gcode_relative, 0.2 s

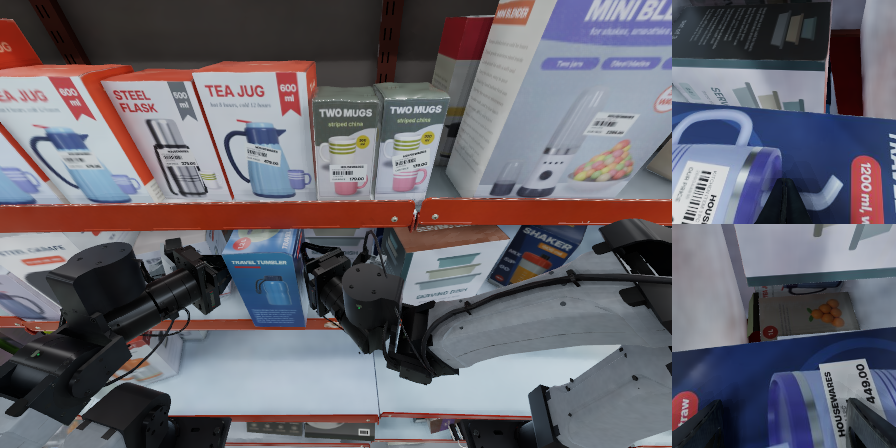R 238 70 533, 81 58 -8, -9 -1 -100, 59. L 231 199 543, 81 -54 -22, 18 -13 98, 0. Camera -76 12 883, 77 1 -64, 1 -100 -1

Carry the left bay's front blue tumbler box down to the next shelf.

T1 G91 G1 X-19.5 Y1.9 Z-0.1 A-0.1 B0.7 C1.2 S60.0
T2 G91 G1 X-18.4 Y5.2 Z-1.2 A4.3 B0.1 C-3.9 S0.0
